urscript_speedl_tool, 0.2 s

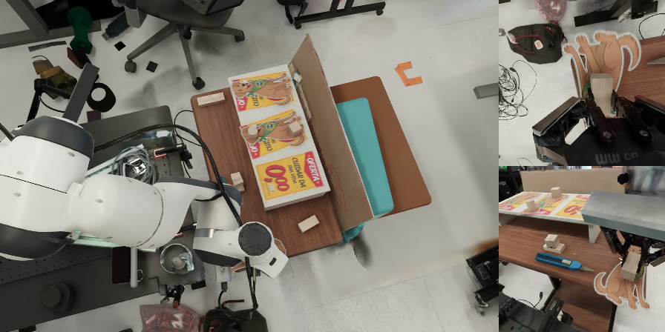R 20 1138 95, 0 100 0, -9 0 100, 30. Camera 1159, 1 95 30, 100 -1 0

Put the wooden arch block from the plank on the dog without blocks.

speedl(in_tool([-0.003, 0.009, -0.208, 0.00, -0.01, 0.01]), a=5)
rq_move(255)
